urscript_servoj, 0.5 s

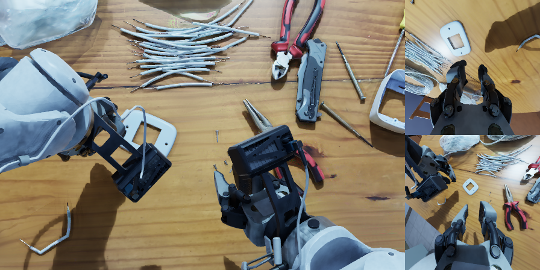R joints -56 -35 14 -137 -20 50 12, 306 -36 140, 63 50 -59, 37 -87 -34, 24. L joints -20 -62 45 -100 62 -38 -15, 381 137 75, 5 -11 -99, -68 72 -11, 25. Camera 216 2 902, 19 -1 -98, -7 -100 0
servoj([-0.9748, -0.6077, 0.2465, -2.3901, -0.3516, 0.8768, 0.2167]) # right
rq_move(204) # right
servoj([-0.3413, -1.0836, 0.7893, -1.7476, 1.0791, -0.6581, -0.2693]) # left
rq_move(202) # left

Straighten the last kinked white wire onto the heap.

servoj([-1.0510, -0.6901, 0.3009, -2.3917, -0.3893, 0.9655, 0.2474]) # right
rq_move(201) # right
servoj([-0.4330, -1.0341, 0.9118, -1.9299, 1.4987, -0.6742, -0.0523]) # left
rq_move(203) # left
